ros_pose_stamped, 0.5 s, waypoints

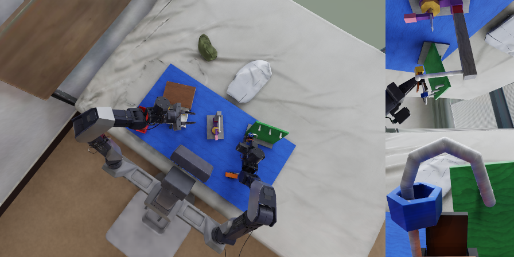R 454 -199 172, 75 25 -61, 24 -97 -10, 37. L 359 97 338, 55 -70 -46, 82 57 11, 35. Camera 208 -14 1204, 13 9 -99, 55 -83 -1
right_pose: {position: {x: 0.4537, y: -0.1993, z: 0.1725}, orientation: {x: -0.894, y: -0.085, z: -0.429, w: 0.098}}
right_gripper: {position: 0.0369}
left_pose: {position: {x: 0.3594, y: 0.0973, z: 0.3376}, orientation: {x: 0.421, y: 0.743, z: -0.198, w: 0.481}}
left_gripper: {position: 0.0350}

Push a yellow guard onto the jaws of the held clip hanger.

right_pose: {position: {x: 0.4573, y: -0.2351, z: 0.1387}, orientation: {x: -0.905, y: -0.097, z: -0.411, w: 0.050}}
right_gripper: {position: 0.0000}
left_pose: {position: {x: 0.3586, y: 0.0993, z: 0.3336}, orientation: {x: 0.420, y: 0.747, z: -0.196, w: 0.477}}
left_gripper: {position: 0.0356}
